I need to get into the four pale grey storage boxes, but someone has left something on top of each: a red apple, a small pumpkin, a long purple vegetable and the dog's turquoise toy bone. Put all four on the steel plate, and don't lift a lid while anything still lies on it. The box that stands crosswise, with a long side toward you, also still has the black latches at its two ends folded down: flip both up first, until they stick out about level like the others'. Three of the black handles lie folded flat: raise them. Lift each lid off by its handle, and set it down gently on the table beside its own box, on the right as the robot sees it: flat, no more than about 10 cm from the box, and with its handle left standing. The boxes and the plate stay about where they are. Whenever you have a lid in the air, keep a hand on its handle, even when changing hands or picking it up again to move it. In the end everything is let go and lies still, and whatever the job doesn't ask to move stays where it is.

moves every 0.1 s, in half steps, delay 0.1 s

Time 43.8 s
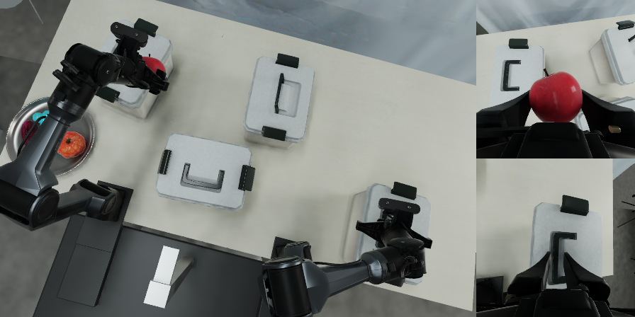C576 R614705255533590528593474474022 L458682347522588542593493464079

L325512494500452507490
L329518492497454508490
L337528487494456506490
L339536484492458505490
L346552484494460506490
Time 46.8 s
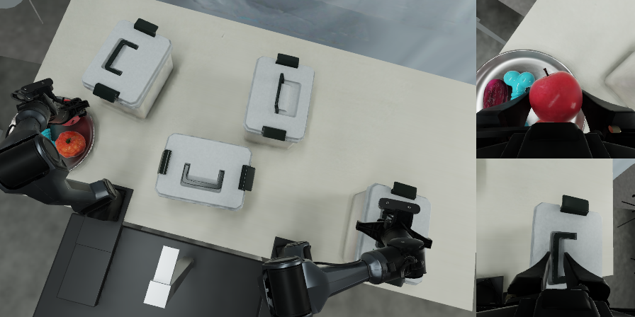C576 R614705255533590528593474474022 L389738341484593532591501541079

hold
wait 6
L502498501500500500518
L502500501500500500518
L500500500498500499511
hold
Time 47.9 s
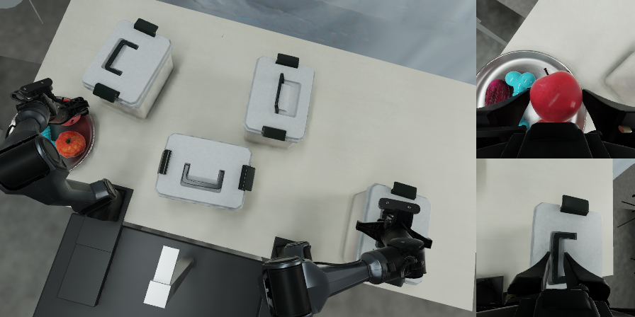C576 R614705255533590528593474474022 L388737341484593532591502541095

hold
hold
L502478497
L503454492
L506412487501500498500
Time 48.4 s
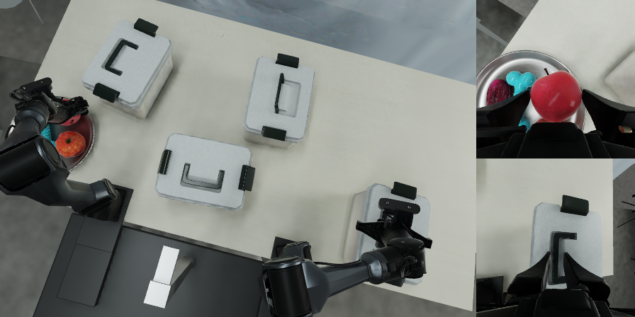C576 R614705255533590528593474474022 L389734341484594531591502541095

L509384482503502495500
L543378471506506487500
L579384463509508482500
L616408453510512473500
L636426452511516469500
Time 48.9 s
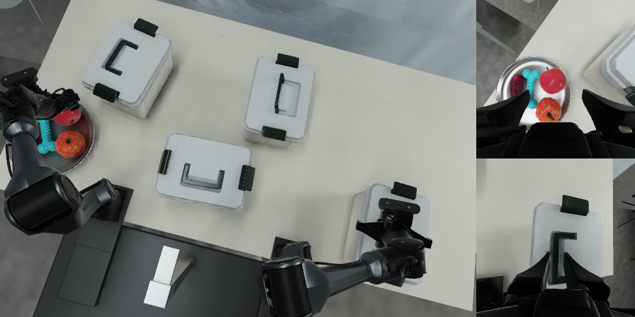C576 R614705255533590528593474474022 L397710335491592537593494538095

L647444450512520463460
L652456449513524461460
L656470443521528461472
L657478442530532465492
L656486439533536464500
